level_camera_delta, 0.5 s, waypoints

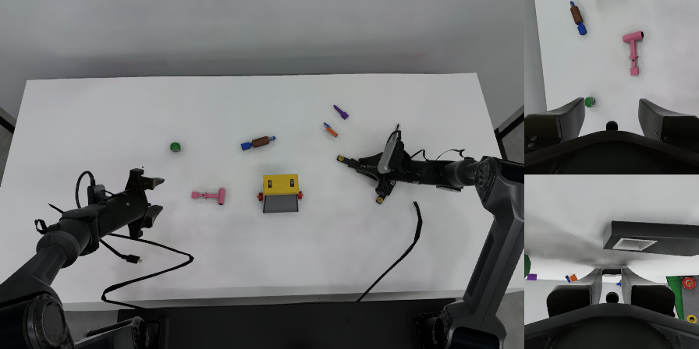R 253 937 407, -78 52 35, -41 0 -91, 20. L -250 784 274, 31 78 55, -11 60 -79, 58. Camera 954, -2 93 38, 100 2 0

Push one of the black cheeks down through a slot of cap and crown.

R506448542497523497480 L500500500500500500501
